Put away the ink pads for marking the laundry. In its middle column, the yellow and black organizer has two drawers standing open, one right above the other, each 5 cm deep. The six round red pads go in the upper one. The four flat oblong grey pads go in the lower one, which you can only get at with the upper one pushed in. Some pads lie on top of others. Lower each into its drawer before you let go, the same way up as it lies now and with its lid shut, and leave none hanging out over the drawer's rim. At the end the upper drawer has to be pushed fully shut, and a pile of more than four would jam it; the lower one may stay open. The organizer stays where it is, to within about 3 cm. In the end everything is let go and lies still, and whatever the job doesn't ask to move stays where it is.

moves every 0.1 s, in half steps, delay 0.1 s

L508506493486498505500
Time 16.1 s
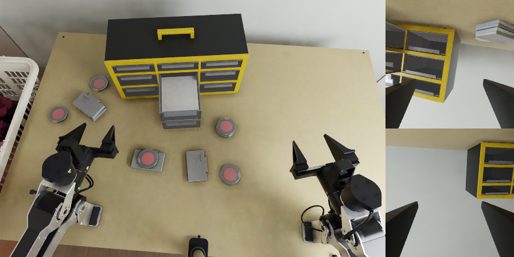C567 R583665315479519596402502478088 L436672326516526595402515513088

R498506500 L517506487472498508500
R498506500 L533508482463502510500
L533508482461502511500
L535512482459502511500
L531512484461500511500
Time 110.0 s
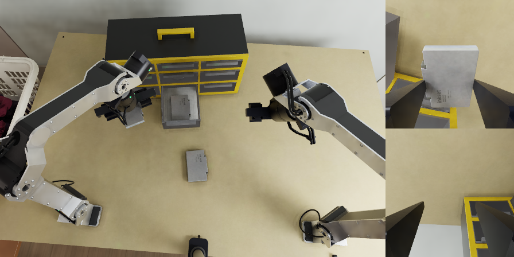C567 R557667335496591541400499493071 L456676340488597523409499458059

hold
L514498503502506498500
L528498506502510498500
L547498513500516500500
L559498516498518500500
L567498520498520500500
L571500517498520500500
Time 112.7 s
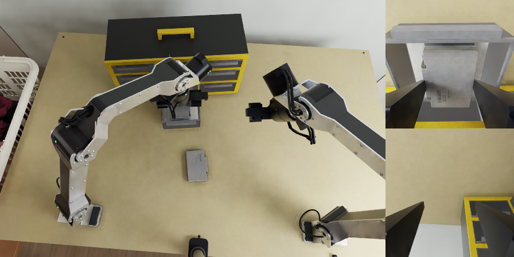C567 R557667335496591541400499493071 L493685350497597526400499493059

L500506498
L500504498
L498504500
hold
hold
hold
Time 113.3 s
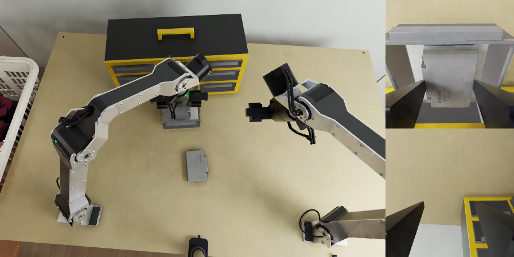C567 R557667335496591541400499493071 L493685350497597526400499493059

hold
hold
L500498500500500500519
L500498500500500500519
L500498500500500500512
L500496500
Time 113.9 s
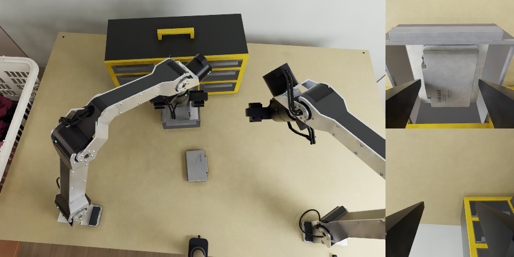C567 R557667335496591541400499493071 L493686350497597526400499493076

L500480498
L502466496
L505452478
L508446461
L510454441
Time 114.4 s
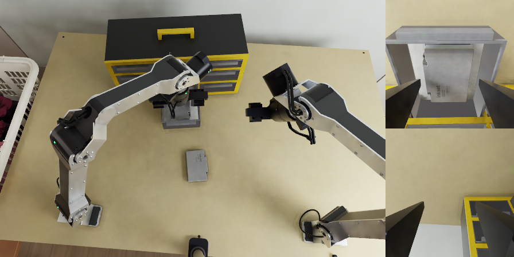C567 R557667335496591541400499493071 L493681348496597524400498492077

L510468431504500498500
L507486423
L505498426
L503498450500500500500
L501498460
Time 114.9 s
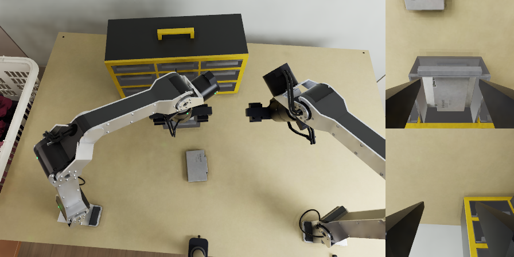C567 R557667335496591541400499493071 L495677332497597525400499491077

L502498464
L502500462
L502500468
L499498482
L499496486
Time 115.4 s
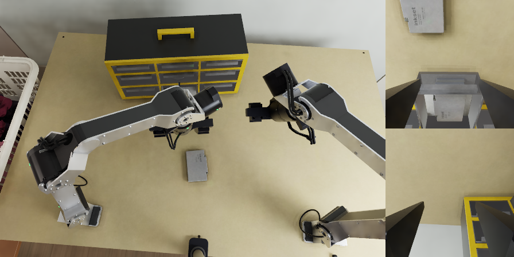C567 R557667335496591541400499493071 L496678325496597525400498491077

L501498486
L503498482
L501498488
L499498490
L499498488
